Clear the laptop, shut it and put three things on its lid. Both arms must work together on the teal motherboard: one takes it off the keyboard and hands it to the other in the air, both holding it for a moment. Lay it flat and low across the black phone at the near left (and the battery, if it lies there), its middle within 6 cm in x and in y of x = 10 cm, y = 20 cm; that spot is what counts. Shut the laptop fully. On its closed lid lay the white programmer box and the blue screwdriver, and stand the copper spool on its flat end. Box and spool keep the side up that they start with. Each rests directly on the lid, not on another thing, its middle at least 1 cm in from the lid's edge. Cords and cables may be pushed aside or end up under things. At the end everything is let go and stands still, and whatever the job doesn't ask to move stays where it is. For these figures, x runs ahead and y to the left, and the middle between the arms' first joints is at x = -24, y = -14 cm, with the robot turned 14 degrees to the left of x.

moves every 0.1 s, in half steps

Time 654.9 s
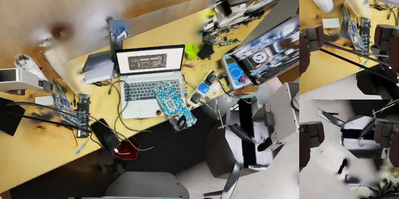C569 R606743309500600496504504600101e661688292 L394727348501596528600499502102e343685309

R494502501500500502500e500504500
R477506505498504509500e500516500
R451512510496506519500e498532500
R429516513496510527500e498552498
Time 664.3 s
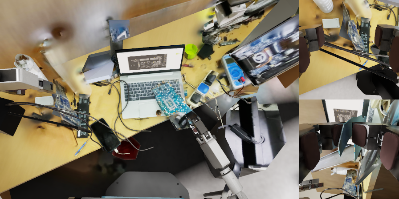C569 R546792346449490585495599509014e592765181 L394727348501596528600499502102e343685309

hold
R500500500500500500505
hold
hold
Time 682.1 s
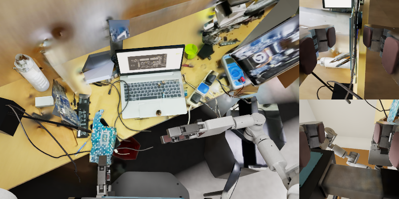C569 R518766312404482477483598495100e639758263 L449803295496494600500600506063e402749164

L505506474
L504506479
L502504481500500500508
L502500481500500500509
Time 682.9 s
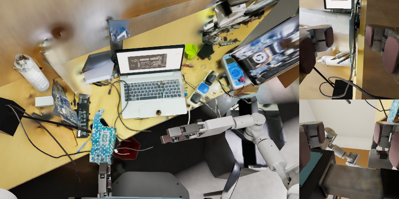C569 R518766312404482477483598495100e639758263 L450804287496494600500600506071e403747163

L502500489
L502500489
L502500489
L501500494
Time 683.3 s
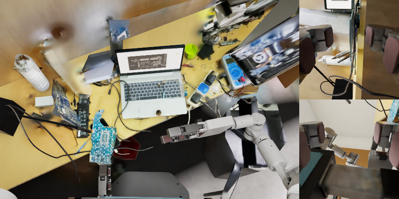C569 R518766312404482477483598495100e639758263 L451803285496494600500600506072e404747162

L501498496500500500512
L501498494500500500510
L501498494
L501498494
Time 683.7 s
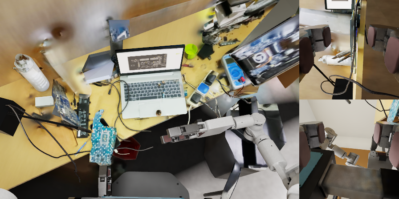C569 R518766312404482477483598495100e639758263 L451803284496495600500600505081e404746162

L501498494
L501498496
L501498496
L501498496
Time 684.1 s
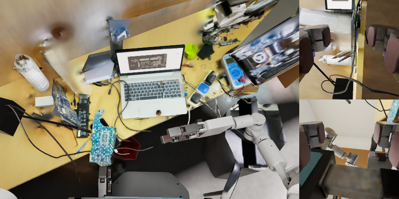C569 R518766312404482477483598495100e639758263 L451803283496495600500600505082e404746162

L501500496
L501500496
L501498496
L501498496
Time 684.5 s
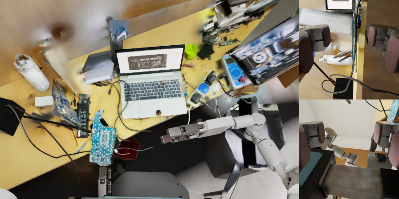C569 R518766312404482477483598495100e639758263 L451802282496495600500600505081e404745161

L501498494
L501498496
L499500496
L500500498
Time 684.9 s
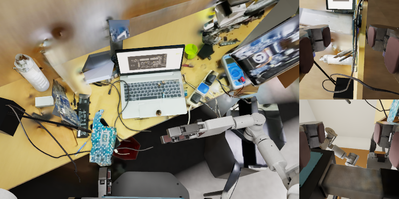C569 R518766312404482477483598495100e640758264 L451802281496494600500600506081e404745161

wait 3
R504500507505502497500e511494502
R510500529519504486500e533474513
R522498559535506472500e559444529
R539490588550510463500e579418537
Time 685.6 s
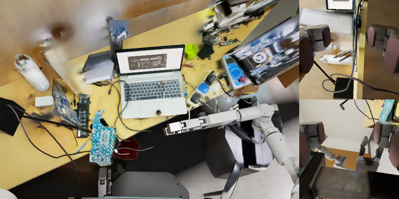C569 R522765322402500480497599515101e648749267 L451802281496494600500600506081e404745161

R555478609563514458500e592396532
R569458625572516454500e598378520
R580434630576518453500e597366506
R581410622575518460500e587370486
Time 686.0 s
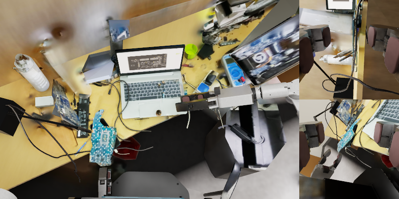C569 R536754349407537503531573561101e667725270 L451802281496494600500600506081e404745161

R581398606570518465500e576378472
R570400581561514469500e560396463
R552414553546510478500e540424467
R531444530528506488500e523454475
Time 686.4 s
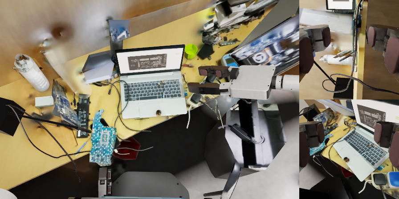C569 R548735364417548530549536579101e678706265 L451802281496494600500600506081e404745161

R510480508509502496500e509482492
R502496502
hold
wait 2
R500502510500502500500e497502507
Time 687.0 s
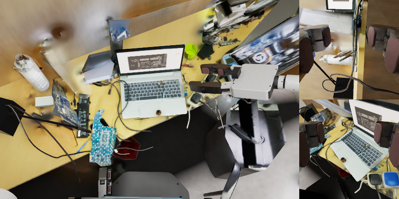C569 R549734365418548531550534580101e679704265 L451802281496494600500600506081e404745161

R501502536496506499500e487508525
R501502571492512500500e472512551
R495502603488520500500e455516571
R489504623482524500500e439512588
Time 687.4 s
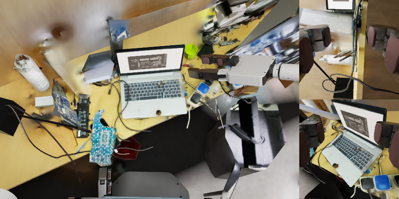C569 R550737383423552537560540570101e672706275 L451802281496494600500600506081e404745161

R477502636480526500500e422502604
R467504634475530499500e408492609
R461506627473532497500e398478607
R448502613473530496500e386462601
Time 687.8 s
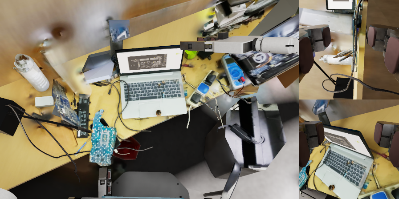C569 R545739411433561543574550544101e653703296 L451802281496494600500600506081e404745161

R444506593472530494500e382450592
R444506573474530493500e384448573
R449504551478528492500e395446557
R458502533482522493500e410450539
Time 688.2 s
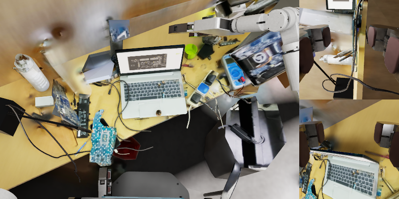C569 R535741425447573543584552516101e631693311 L451802281496494600500600506081e404745161

R467500519486516493500e430460527
R477498509493510495500e456474515
R488498502e485490505
hold
